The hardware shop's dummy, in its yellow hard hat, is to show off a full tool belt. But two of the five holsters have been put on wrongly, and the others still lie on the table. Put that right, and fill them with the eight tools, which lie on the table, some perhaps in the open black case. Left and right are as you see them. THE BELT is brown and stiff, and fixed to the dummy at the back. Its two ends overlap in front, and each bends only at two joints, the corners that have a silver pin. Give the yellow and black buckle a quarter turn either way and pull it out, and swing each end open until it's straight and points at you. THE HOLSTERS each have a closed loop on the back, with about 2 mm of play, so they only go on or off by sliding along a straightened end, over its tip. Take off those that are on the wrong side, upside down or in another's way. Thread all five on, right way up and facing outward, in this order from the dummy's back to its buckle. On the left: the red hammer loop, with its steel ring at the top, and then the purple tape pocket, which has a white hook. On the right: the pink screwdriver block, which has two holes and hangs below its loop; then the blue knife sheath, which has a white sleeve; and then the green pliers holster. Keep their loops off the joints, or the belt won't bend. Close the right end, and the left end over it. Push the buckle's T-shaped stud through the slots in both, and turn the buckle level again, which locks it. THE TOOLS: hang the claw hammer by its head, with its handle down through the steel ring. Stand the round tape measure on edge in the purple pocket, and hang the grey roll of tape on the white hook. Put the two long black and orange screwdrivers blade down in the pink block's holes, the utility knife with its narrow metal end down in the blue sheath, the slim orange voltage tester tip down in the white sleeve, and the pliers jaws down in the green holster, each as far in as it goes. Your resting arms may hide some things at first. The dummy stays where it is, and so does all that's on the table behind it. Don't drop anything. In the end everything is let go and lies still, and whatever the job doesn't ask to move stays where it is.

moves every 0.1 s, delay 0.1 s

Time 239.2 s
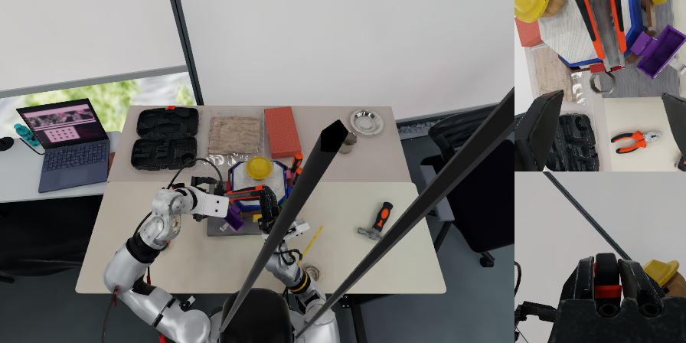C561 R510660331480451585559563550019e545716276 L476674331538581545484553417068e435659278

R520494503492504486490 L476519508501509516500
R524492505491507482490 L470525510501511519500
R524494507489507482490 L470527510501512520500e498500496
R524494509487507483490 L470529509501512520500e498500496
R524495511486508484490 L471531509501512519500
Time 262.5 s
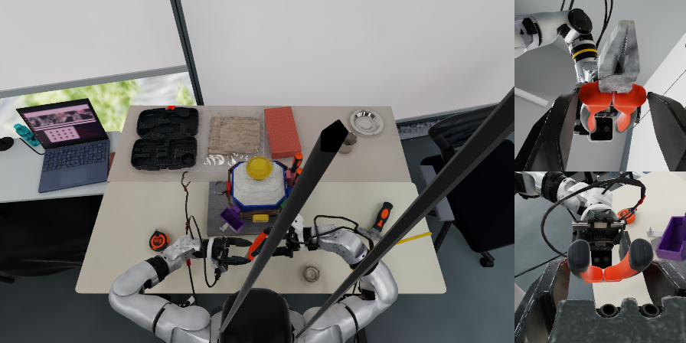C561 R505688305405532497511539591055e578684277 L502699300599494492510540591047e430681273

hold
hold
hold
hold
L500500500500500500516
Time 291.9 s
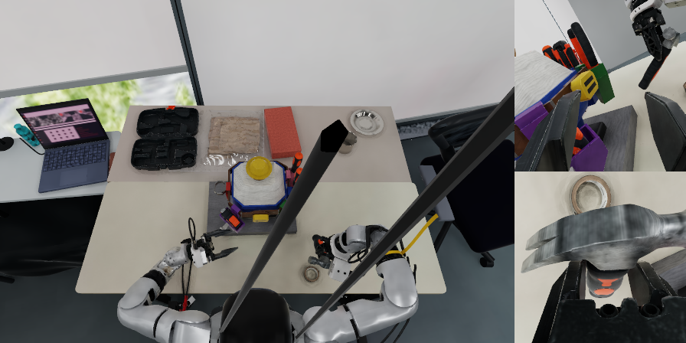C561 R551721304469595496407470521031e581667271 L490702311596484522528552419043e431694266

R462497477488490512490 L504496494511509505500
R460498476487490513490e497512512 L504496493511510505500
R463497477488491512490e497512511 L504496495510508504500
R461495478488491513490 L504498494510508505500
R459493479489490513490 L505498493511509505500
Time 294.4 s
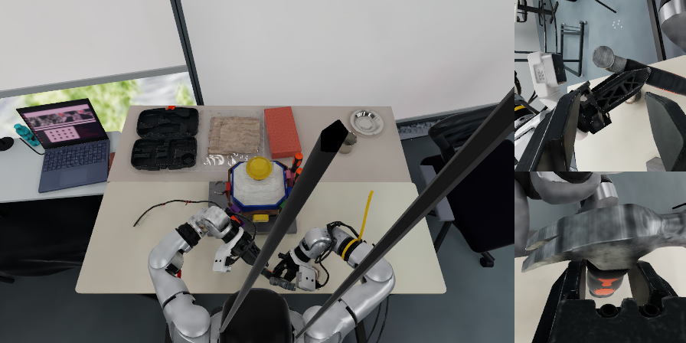C561 R519719285447571454417446514031e575676283 L509697291565555447445582518043e448683292

L506497494509509505500e509478508
L505497494507508504500
L505497495506508503500
L506496495507508503500
L505496496506507502500
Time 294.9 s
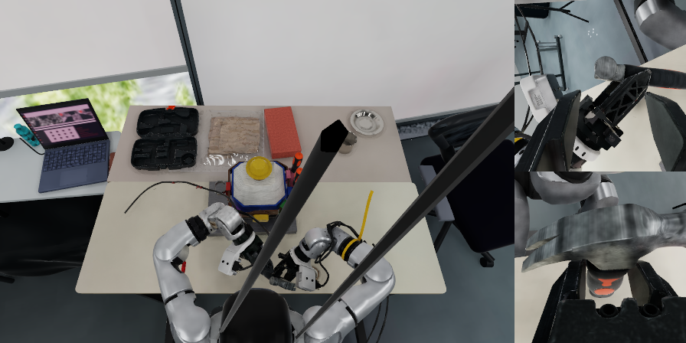C561 R519719285447571454417446514031e575676283 L512697288551568448442572537043e453675296

L503496498503503501500e505488502
L502496500e502490501
L501496501
L501497501
L502496501
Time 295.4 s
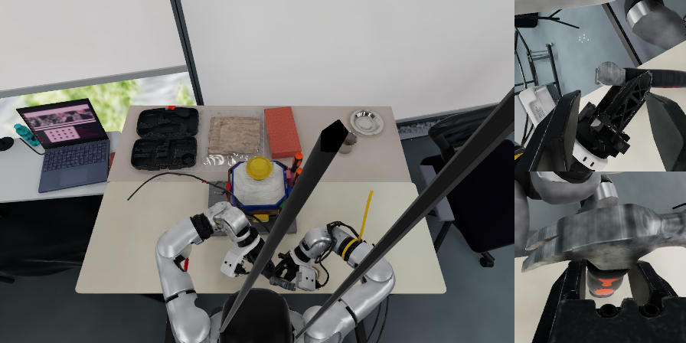C561 R519719285447571454417446514031e575676283 L512697287546572448442569543043e455672297

L502496502
L501496501
L501497501
L501497500
L501497499
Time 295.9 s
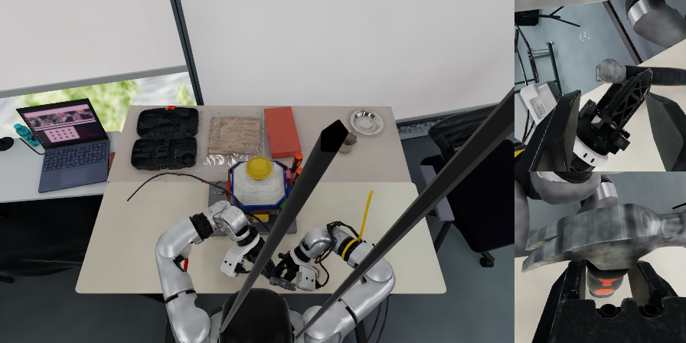C561 R519719285447571454417446514031e575676283 L512696287547571449442569543043e455672296

L501498499
hold
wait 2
L504507495
L507512491500501499500
L507516490
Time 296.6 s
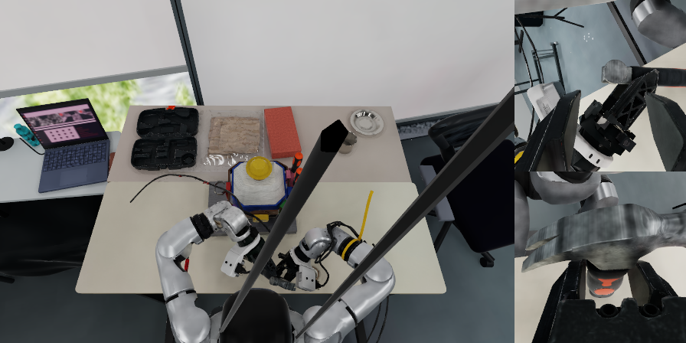C561 R519719285447571454417446514031e575676283 L513696286548570447444571542043e455673297

L506513492
L505511494502500500500
L503509496
L503508496
L503508496
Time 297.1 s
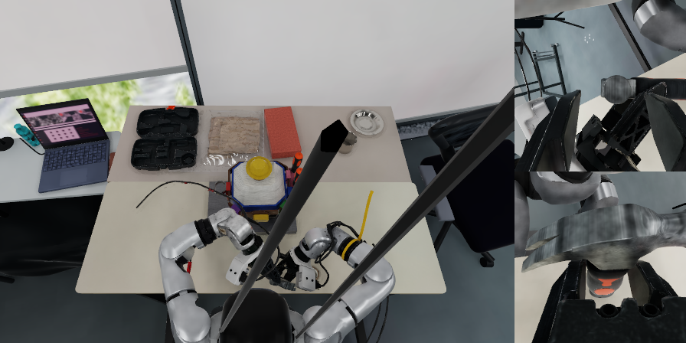C561 R519719285447571454417446514031e575676283 L516701283549570447445571543043e456677297

L503508496
L503509496
L503507497
L501505498
L500503500
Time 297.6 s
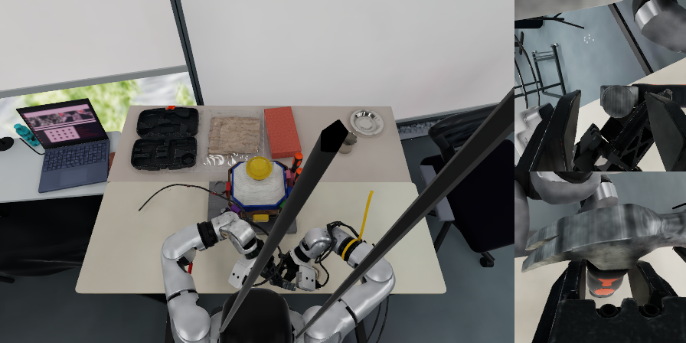C561 R519719285447571454417446514031e575676283 L517703281549570447445571543043e456679296

L499503500
L499503500
L499503500501500500460
L500502500501500500460
L500501501500500500472
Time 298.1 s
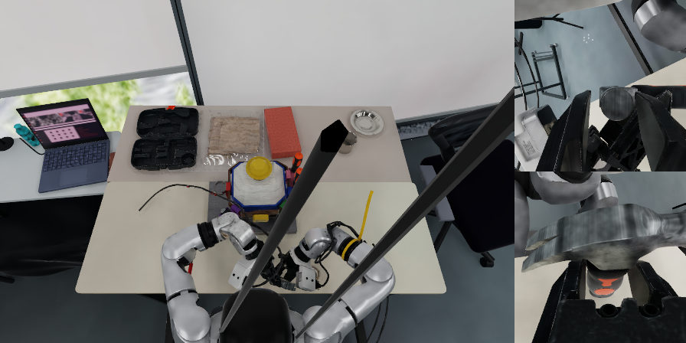C561 R519719285447571454417446514031e575676283 L517704281548570448445571544025e456680296

L500500500500500500481
L500500500500500500481
L500499500500500500481
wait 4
R500500501500500500516
R500500501500500500516
R501500501500500500513
R502501500
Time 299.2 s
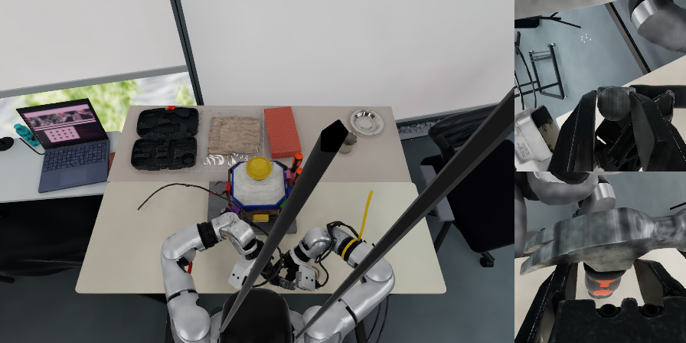C561 R518719285446570454417446515045e575676283 L517704281548571449444570544020e456680296

R502501500
R502501500
hold
hold
hold
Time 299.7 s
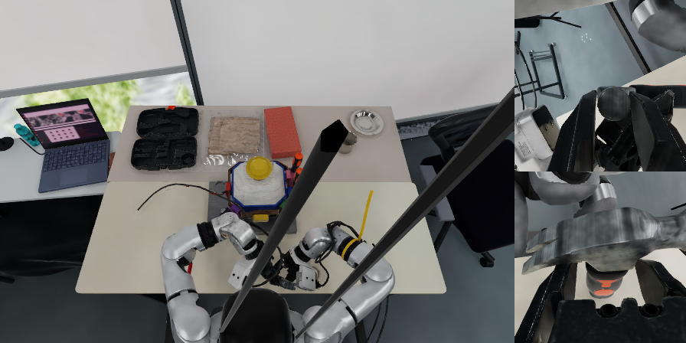C561 R518719285446570453417446514045e575675283 L517704281548571448444570544020e456679296

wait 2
R509490507
R517480513
R518475515500502501500
R519482513503507504500 L494489507500493496490
R521489513506513507500 L486479515500486493490
R515494509505510506500 L488481512500488494490
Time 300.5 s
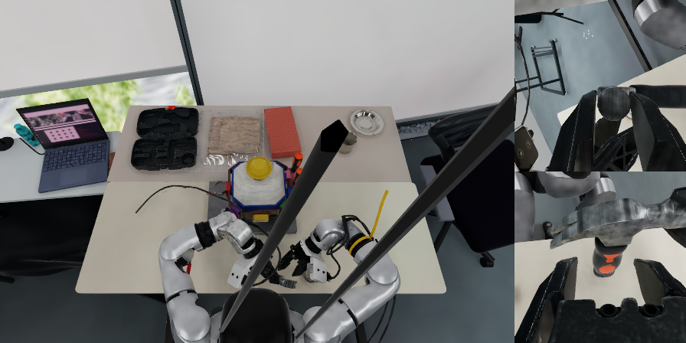C561 R526712290443571458418444516045e576671281 L516702283553570451443571541020e454679295

R513496509508510505500 L489479511500489493490
R514497510509512506500 L486475513500486492490
R514499508508511504500 L486480514500487494490
R514499508509509504500 L487479513500488493490
R515498510509512506500 L485476517499486492490
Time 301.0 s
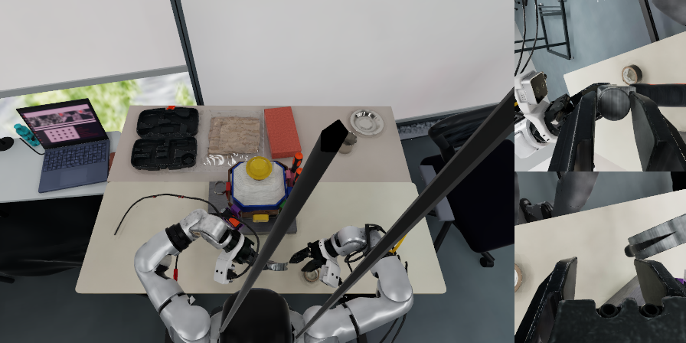C561 R532710294431569477427436524046e581670272 L509692289568564464443577530020e442674289

R514499509508511505500 L485478516500487493490
R514498510509511504500 L486476516499488493490
R515497511510512505500 L484475519499487492490
R516498510509511504500 L483477520500487493490
R515497511510511504500 L483476521500486492490
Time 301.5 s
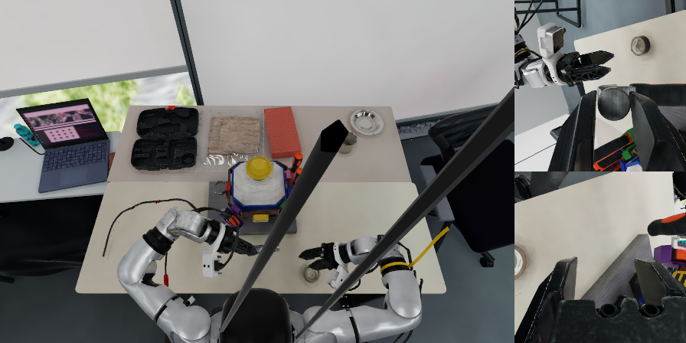C561 R538710298423564498438427529046e583669265 L502682297580557480446582519020e436671282

R517496512510513505500 L481475523499485492490
R516498510509512504500 L482478521499486492490
R517497511510512505500 L482478522499485492490
R519497512511514506500 L480477525500483492490
R516499509508511503500 L484482520500486493490
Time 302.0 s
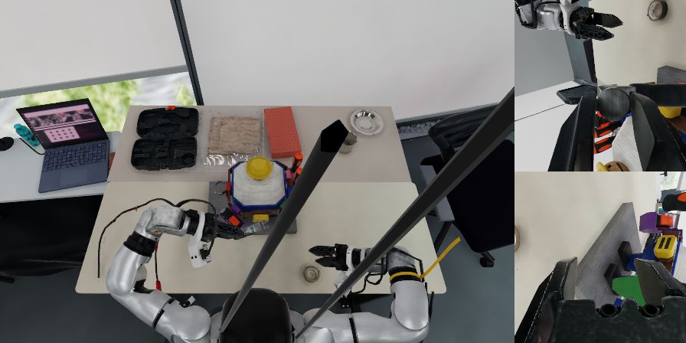C561 R545709302419555521452418530046e583665260 L495672306588548498452587509020e432668277

R517499510509512504500 L485484521499485493490
R520499510510515506500 L484484523499482492490
R526500511511518506500 L481483528500478491490
R526499511511519507500 L482486529501477491490
R526499512511519507500 L484490529502477492490
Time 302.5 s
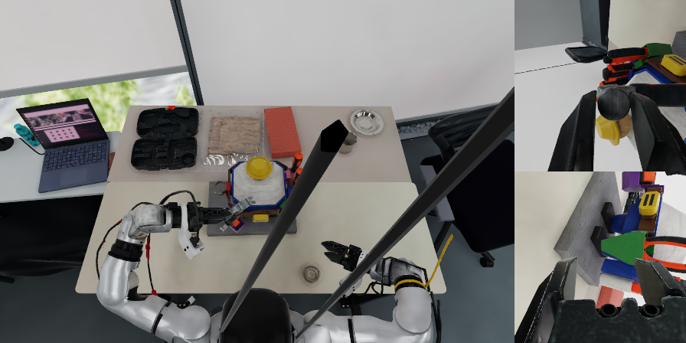C561 R552707307422542546467409526046e582661256 L488664315590537521462593498020e430666272

R527499511511519507500 L485491528502477492490
R527498512512520508500 L487493527503477492490
R528498511511520508500 L487494527503477492490e496500486
R520499507507514505500 L487496527503478491490e497501488
R511501502503507502500 L487494527504478491490
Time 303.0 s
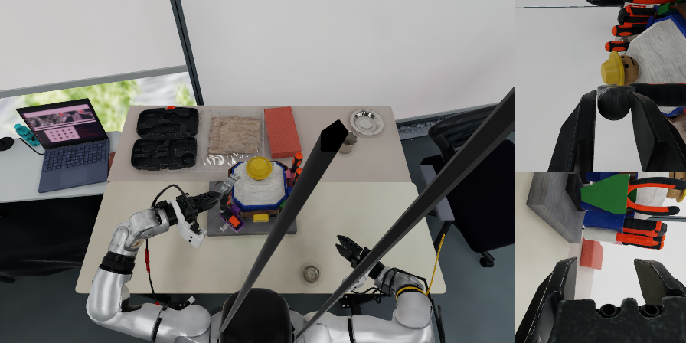C561 R562705313434523571485403517046e582661256 L482662326582526551477597488020e428665265

R506502499 L487491528505477490490
R504503498 L487495527503478491490
R504504498 L489498520502485494490
R503504498 L489500518502487496490
R503503499 L489502517501488496490
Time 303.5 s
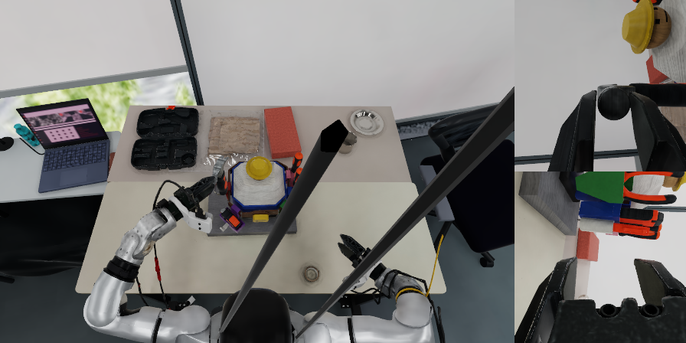C561 R563705313436520574486402515046e583662256 L478660336568513572495599487020e427665263

R502501500 L490502516501488496490
R501501500 L490502514501489497490
L493501509502492499490
L495503505502495500490
L496505503502497501490
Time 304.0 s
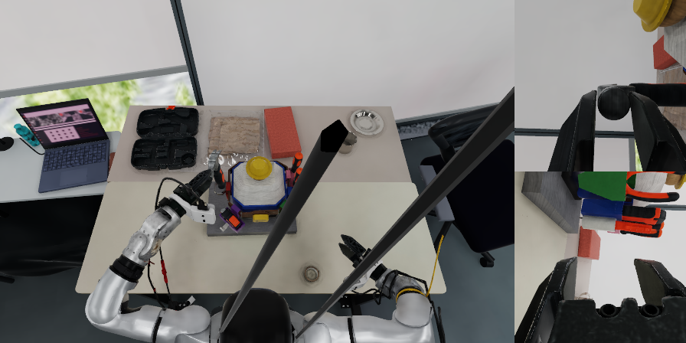C561 R564706313437521574486402516046e583662256 L476661341558509581504599486020e427666264

L496507503
L496507503502498502490
L497505503502498502490
L497503502502499502490
L497500501502499502490
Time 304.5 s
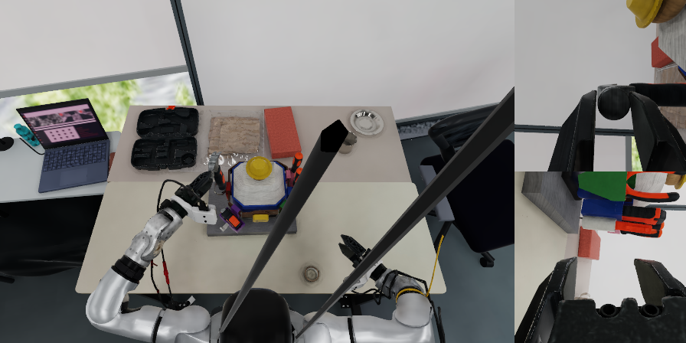C561 R564706313437521574486402516046e583662256 L476664342557509581505599485020e427666264

L497499501503499502490
L496499502503498502490
L496499502502498502490
L497499501
hold
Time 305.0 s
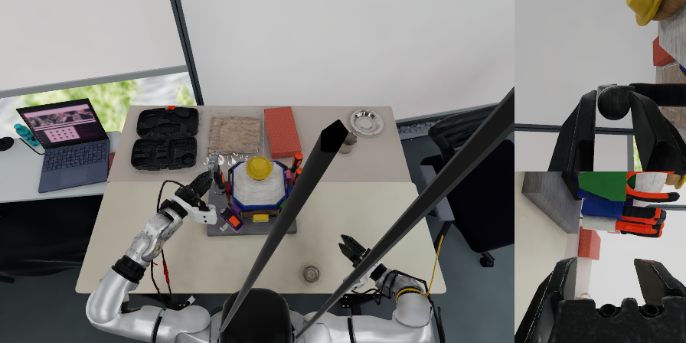C561 R564706313437521574486402516046e583662256 L475664342557508582504599487020e427666264

hold
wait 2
L499501501
L498502501500500501490
L498502501
hold
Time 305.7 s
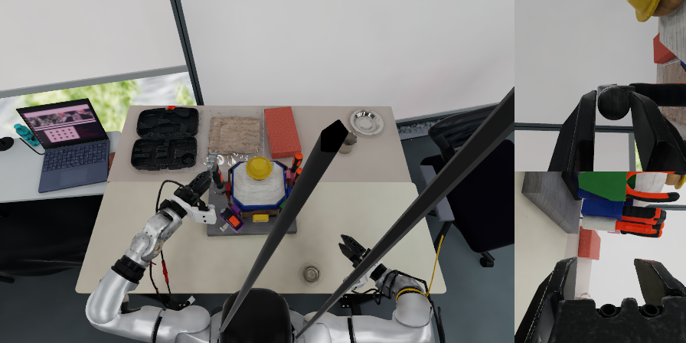C561 R564706313437521574486402516046e583662256 L474664342556509582503599488020e427666264

L500505500
L500509500
L501511500
L502511500
L502511500
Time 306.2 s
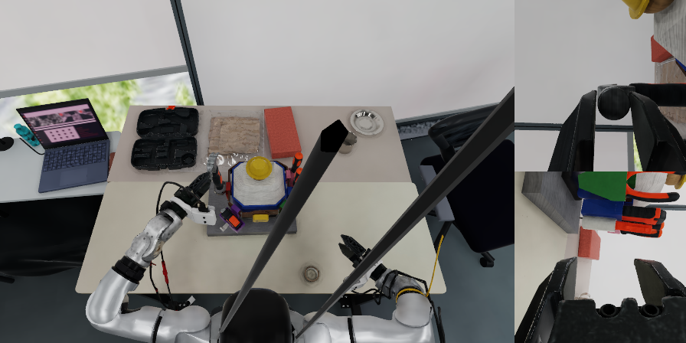C561 R564706313437521574486402516046e583662256 L474666342556509583502599488020e427667263

L502512500
L502512500
L502514500
L502517500497500500490
L502518500496500500490
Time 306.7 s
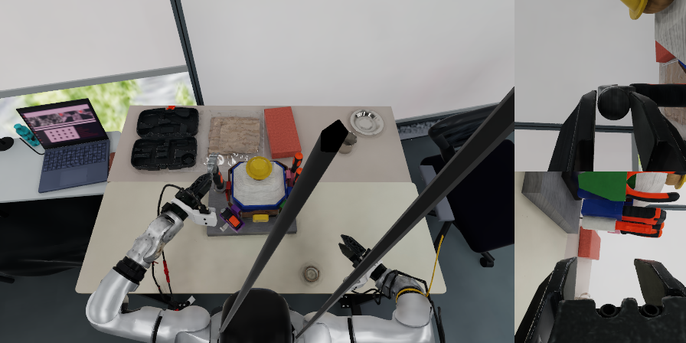C561 R564706313437521574486402516046e583662256 L474667342556505583503600492020e427667263

L502517500495501501490
L501517500494501501490
L502517500494501501490
L501517500494500500490
L501517501494500500490
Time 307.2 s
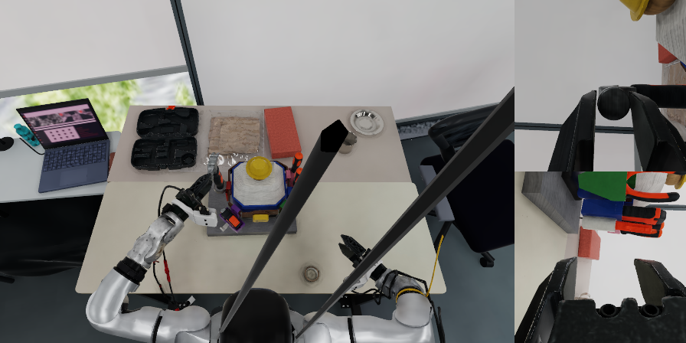C561 R564706313437521574486402516046e583662256 L475667342556504583503600493021e427667263

L502517500494500500490
L501517500494500501490
L501517500494500501490
L501517500494501501490
L501517500494501501490
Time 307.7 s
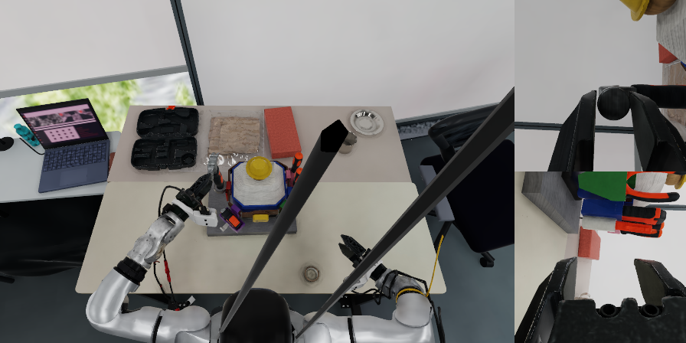C561 R564706313437521574486402516046e583662256 L475667342556504583503600493021e427667263

L501517500494501501490
L500517501494500501490
L500517501494500501490
L501516500494500501490
L501509500494500501490
L501502500494501501490
L500495499495501502490
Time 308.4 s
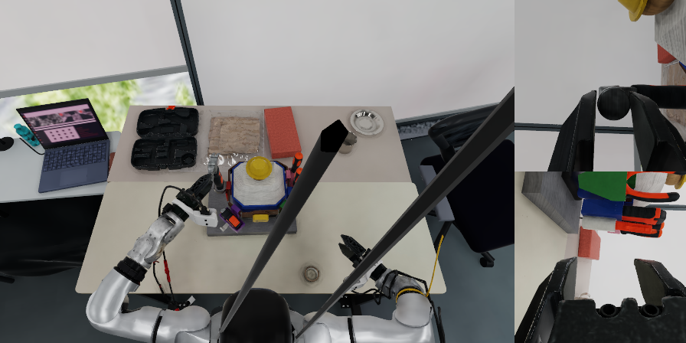C561 R564706313437521574486402516046e583662256 L475669342556507582502599490021e427667263

L499479498
L499478497
L499481496
L499485497
L500489498
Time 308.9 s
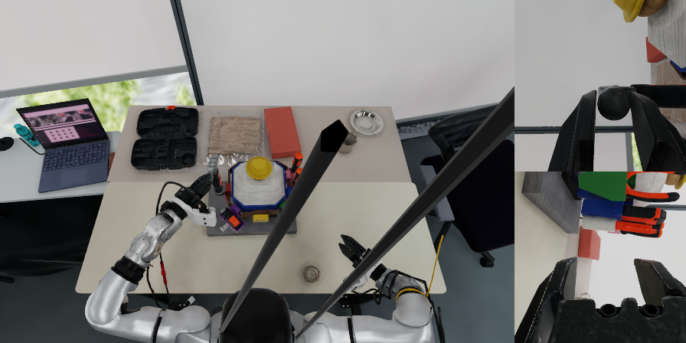C561 R564706313437521574486402516046e583662256 L475666341557512582500599485020e427666263

L500490499
L500491499
L500491499
L500492500
L500493500
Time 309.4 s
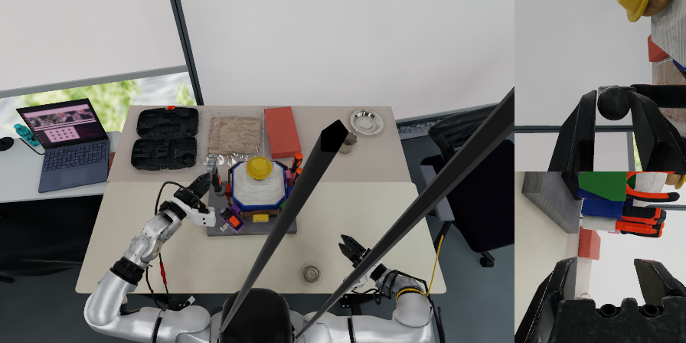C561 R564706313437521574486402516046e583662256 L474665341556512582500599486020e427666263

L500496500
L500498500
hold
hold
hold
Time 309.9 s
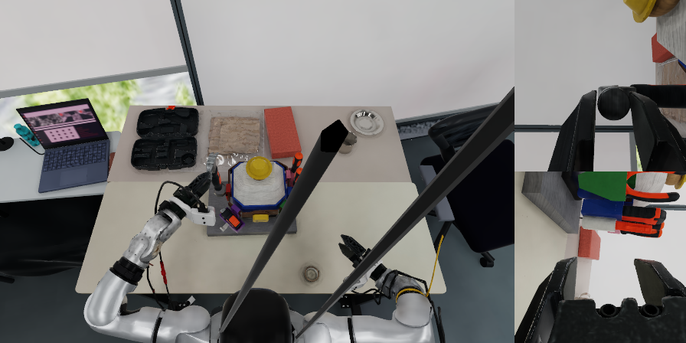C561 R564706313437521574486402516046e583662256 L474664341556510582501599487020e427665262

hold
L502501497
L503502495502500500490
L503502496
L502503498
L501507500
L501512500
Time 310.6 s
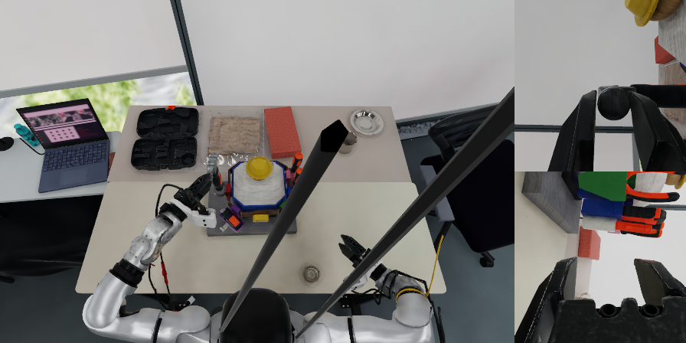C561 R564706313437521574486402516046e583662256 L475663340556508582502599490020e427665261

L501511500
L501512500
L501511500
L502513500
L502512500
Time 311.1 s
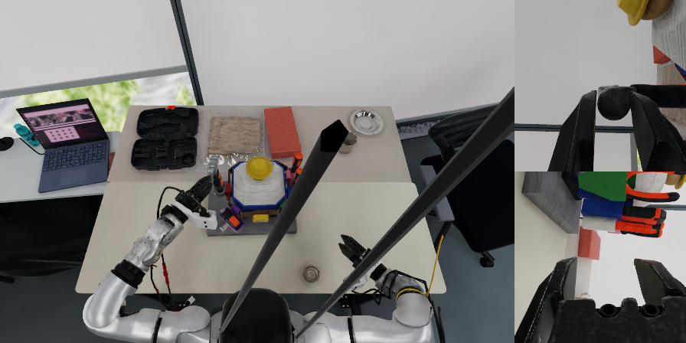C561 R564706313437521574486402516046e583662256 L475667340556507582502599490020e427665261

L502512500
L501513500
L502510499
L502507499
L502505499
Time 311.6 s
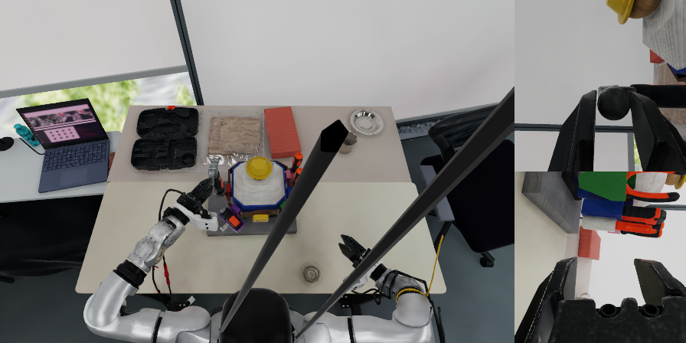C561 R564706313437521574486402516046e583662256 L475670340556508582502599490020e427666262

L501505500
L501504500
L501504500
L500504500
L500503500
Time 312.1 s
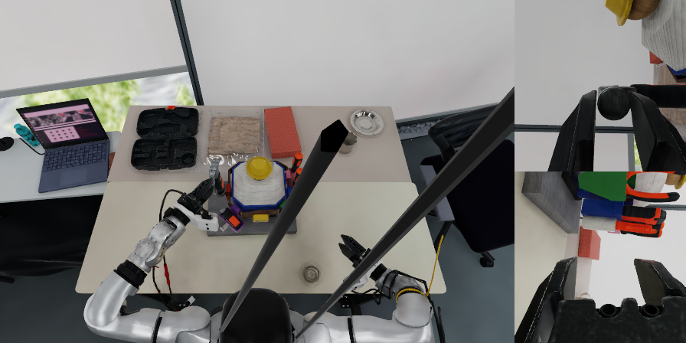C561 R564706313437521574486402516046e583662256 L475670340556508582502599490020e427666262

hold
hold
hold
L501509500
L502518500
L502524500
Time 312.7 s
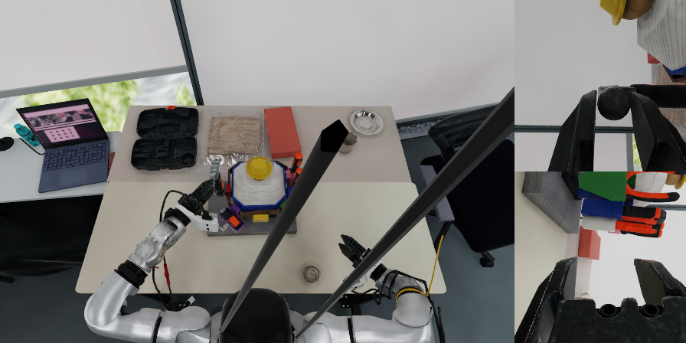C561 R564706313437521574486402516046e583662256 L476673340556509582501599489020e427667262

L502524500500499501490
L502524501
L502525501
L501526501
L501525500
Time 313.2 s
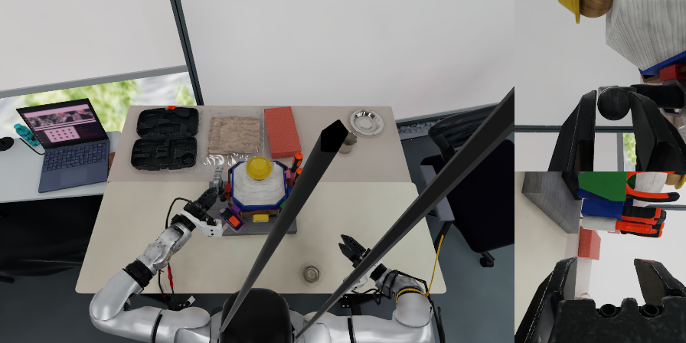C561 R564706313437521574486402516046e583662256 L476684340556509583501599488020e427671264

L500517501
L500513501
L500511501
L501511500
L500509500
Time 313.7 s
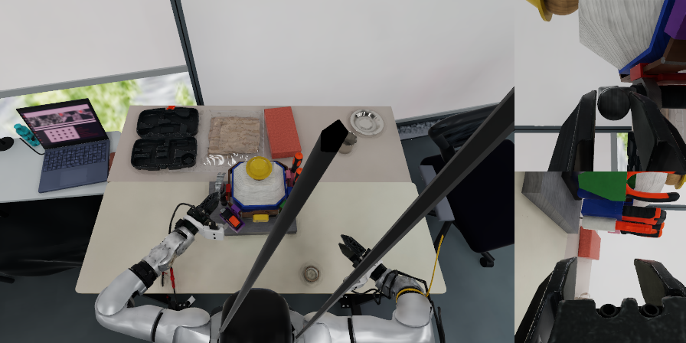C561 R564706313437521574486402516046e583662256 L477692341556510583500599488020e427676265

L500507500
L500507500
L501507500
L501507500
L501504500
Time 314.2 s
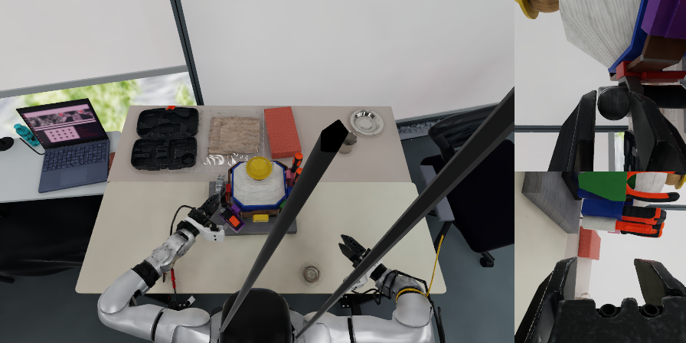C561 R564706313437521574486402516046e583662256 L477696341555510583500599488020e427678265

hold
hold
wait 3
L501500499500500499520
L501500499500500499520
L501501499500500500516
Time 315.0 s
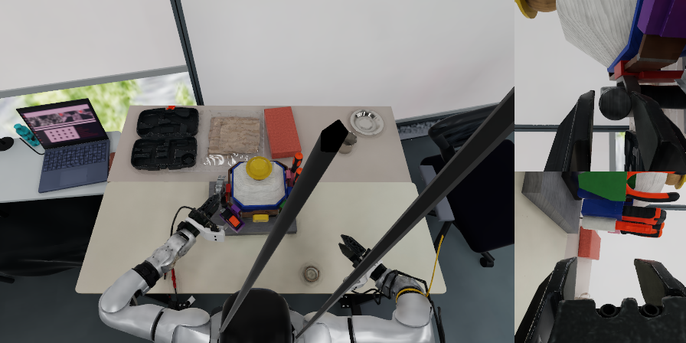C561 R564706313437521574486402516046e583662256 L477696341555508583501599490030e427678266

L500504500
L500504500
L499504500
L499503500
L491501487498500500500
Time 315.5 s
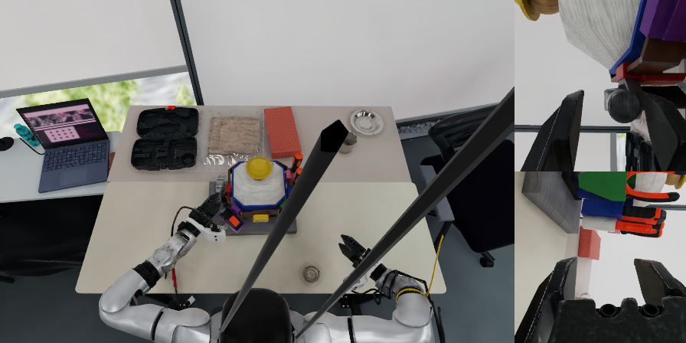C561 R564706313437521574486402516046e583662256 L477696341555508583501599490039e427678265

L483501475
L484497470
L504496472492504497530
L520498474484506497530
L530502475478507497517
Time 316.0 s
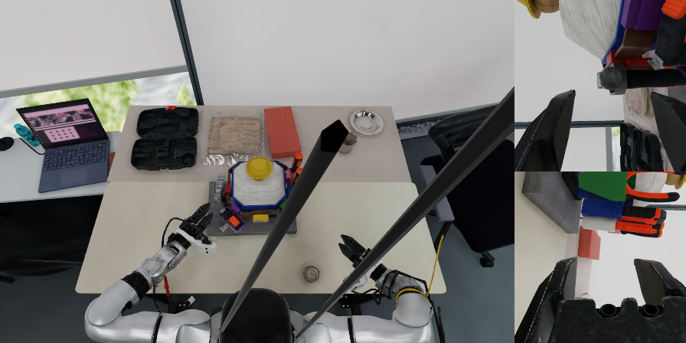C561 R564706313437521574486402516046e583662256 L473697331556514582498599484059e426669259

L532506477476507497500
L532510479476507497500
L531512479476507498500
L530514479476507498500
L529515479476507498500
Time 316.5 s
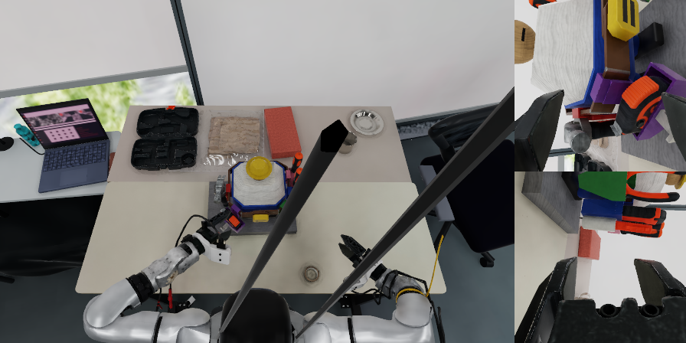C561 R564706313437521574486402516046e583662256 L487699322566536565498588453068e426668260

L529517480476507498500
L528519480476507498500
L528521480476507499500
L528524479475507499500
L530525480476506500500
